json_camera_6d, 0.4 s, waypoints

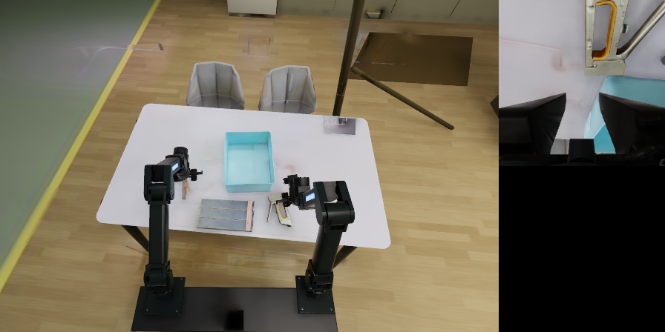R 190 144 1200, -8 6 99, -98 15 -9, 33. L -311 67 1335, -3 34 94, -100 5 -5, 42. Camera 1216, 0 -54 -84
{"right": {"position": [0.190, 0.144, 1.200], "rotation": [0.153, 0.987, -0.050, -0.985, 0.148, -0.093], "gripper": 0.033}, "left": {"position": [-0.311, 0.067, 1.335], "rotation": [0.069, 0.938, -0.340, -0.997, 0.054, -0.052], "gripper": 0.042}}

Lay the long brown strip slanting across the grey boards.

{"right": {"position": [0.190, 0.144, 1.200], "rotation": [0.154, 0.987, -0.052, -0.985, 0.148, -0.093], "gripper": 0.033}, "left": {"position": [-0.335, 0.053, 1.344], "rotation": [0.065, 0.947, -0.314, -0.997, 0.050, -0.054], "gripper": 0.042}}
